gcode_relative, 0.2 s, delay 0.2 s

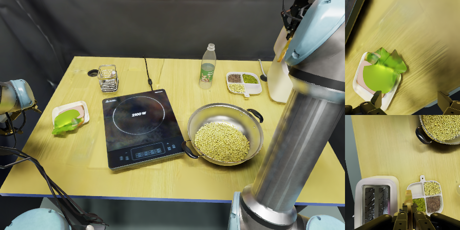R 677 -403 308, 0 3 -100, 13 99 3, 8. L 396 547 101, 30 -23 -93, -72 58 -38, 87. Camera -110 28 723, 67 1 -74, 2 -100 1

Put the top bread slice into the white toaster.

T1 G91 G1 X-0.3 Y1.1 Z-0.1 A0.1 B0.0 C0.0 S0.0
